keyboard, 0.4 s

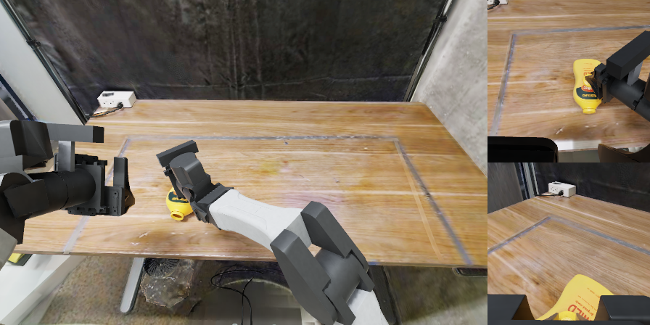R -185 556 451, -51 36 78, 83 -1 55, 18. L -267 410 283, 9 69 72, 99 -1 -11, 74. Camera 635, -1 73 69, 100 1 0

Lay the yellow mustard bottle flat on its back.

R> f1 s1 x15
